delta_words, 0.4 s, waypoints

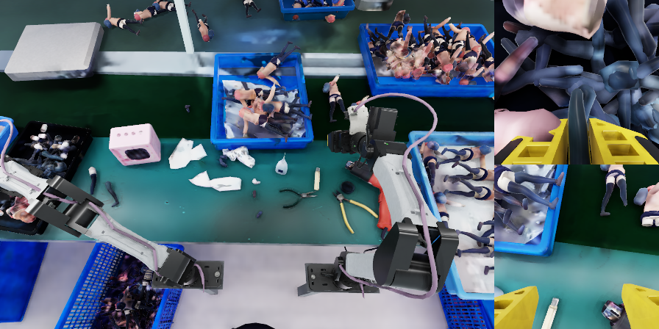R 296 713 475, -11 72 68, 99 1 15, 67. L -714 830 373, -37 89 28, 41 -11 91, 16. Camera 890, 0 88 47, 100 1 0

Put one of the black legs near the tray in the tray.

R tipaway 0 open 1 L right 3 near 1 tipright 1 open 36
